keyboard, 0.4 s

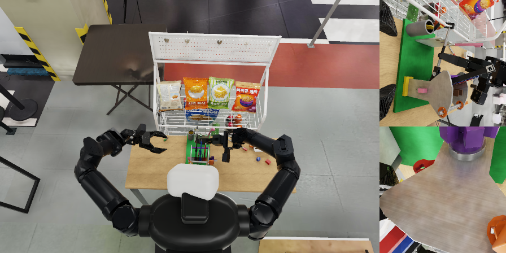R 55 1237 614, -86 47 18, -50 -84 -20, 8. L -122 1209 587, 88 47 5, 6 0 -100, 79. Camera 1347, 1 86 50, 100 -1 0

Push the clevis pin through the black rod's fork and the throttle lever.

R> f3 s1 k2 x8
